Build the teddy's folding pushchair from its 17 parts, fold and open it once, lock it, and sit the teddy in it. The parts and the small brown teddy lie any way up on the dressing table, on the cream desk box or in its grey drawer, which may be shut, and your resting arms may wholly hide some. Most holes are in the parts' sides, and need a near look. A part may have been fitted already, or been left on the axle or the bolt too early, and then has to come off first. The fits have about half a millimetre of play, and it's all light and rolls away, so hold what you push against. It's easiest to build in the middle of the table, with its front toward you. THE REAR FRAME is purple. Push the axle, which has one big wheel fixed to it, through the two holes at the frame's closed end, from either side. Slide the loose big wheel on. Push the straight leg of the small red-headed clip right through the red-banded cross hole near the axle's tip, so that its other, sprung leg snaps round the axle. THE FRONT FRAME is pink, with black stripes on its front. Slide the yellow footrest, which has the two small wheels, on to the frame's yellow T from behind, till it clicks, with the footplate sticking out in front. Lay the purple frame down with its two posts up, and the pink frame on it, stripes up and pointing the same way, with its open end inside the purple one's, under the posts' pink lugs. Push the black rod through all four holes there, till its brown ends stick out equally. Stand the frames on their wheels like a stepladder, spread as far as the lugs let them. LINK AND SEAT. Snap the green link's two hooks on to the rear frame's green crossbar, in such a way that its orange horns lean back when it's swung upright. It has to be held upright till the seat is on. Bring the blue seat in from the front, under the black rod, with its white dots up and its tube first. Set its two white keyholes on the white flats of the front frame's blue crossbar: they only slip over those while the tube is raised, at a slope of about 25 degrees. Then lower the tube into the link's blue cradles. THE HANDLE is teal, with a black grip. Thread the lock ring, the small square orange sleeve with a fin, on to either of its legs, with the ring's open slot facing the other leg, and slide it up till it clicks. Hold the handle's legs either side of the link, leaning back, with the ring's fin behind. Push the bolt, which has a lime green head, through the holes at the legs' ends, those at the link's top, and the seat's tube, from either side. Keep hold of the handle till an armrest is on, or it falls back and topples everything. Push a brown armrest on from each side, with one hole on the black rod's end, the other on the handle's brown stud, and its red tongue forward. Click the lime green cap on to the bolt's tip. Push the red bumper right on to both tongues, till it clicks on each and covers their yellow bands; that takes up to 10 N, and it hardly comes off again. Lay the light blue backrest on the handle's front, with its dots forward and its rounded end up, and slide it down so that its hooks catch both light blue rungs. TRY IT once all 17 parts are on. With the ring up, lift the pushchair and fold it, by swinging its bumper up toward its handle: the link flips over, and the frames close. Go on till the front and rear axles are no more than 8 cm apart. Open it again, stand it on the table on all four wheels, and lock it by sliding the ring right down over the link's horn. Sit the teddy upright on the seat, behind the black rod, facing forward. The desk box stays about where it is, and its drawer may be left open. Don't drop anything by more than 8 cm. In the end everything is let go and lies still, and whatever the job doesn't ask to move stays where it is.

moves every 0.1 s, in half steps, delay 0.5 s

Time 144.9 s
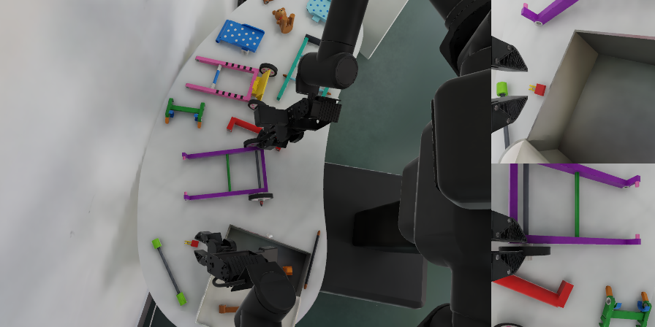C576 R514725322452588496491500600012e571625393 L472725250450585519495518402033e517614176

hold
hold
hold
hold
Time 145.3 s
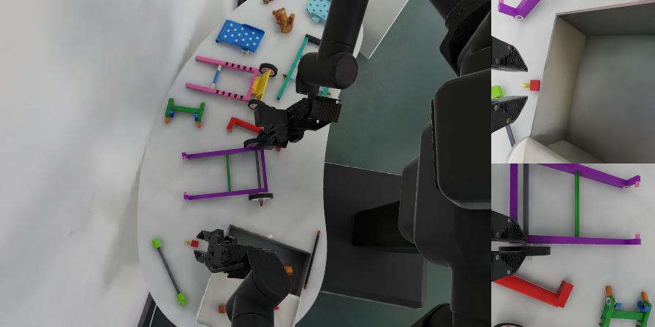C576 R514725322452588496491500600012e571625393 L472728250451586511483503402033e513611183

L490512502
L482524503500498500500
L485530501
L490526502
L492520501500498500500
L493516503
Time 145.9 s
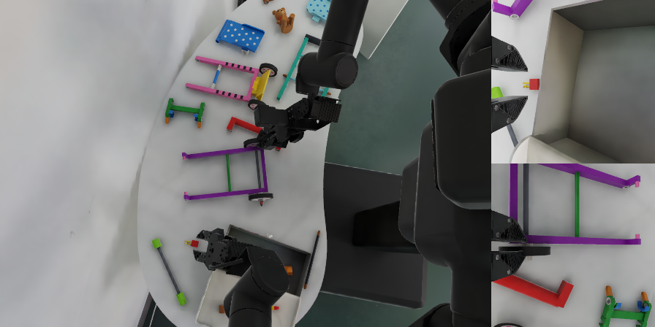C576 R514725322452588496491500600012e571625393 L471728249451586510480500402033e512610186

L495516504
L495516504
L498514501
L498512501
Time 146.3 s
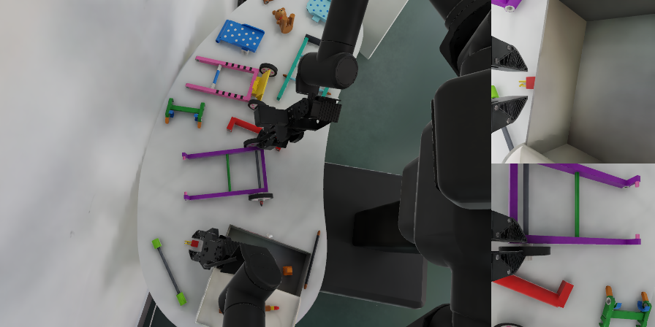C576 R514725322452588496491500600012e571625393 L468733250450586509481500402033e510613188

L499510503
L503506501501498497468
L504504500501498497468
L503502501500500500477
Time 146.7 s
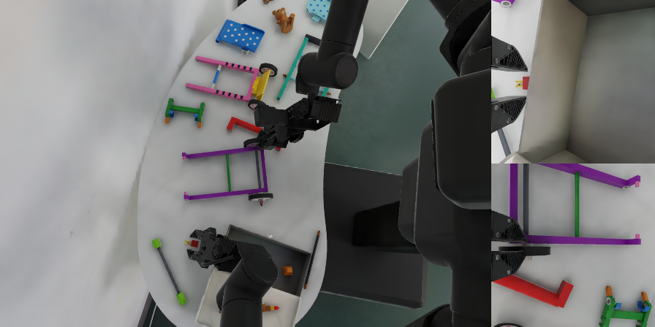C576 R514725322452588496491500600012e571625393 L466736250450586509482499402033e510615190

L503502501500500500485
L503502501500500500485
L502502499499500498485
hold
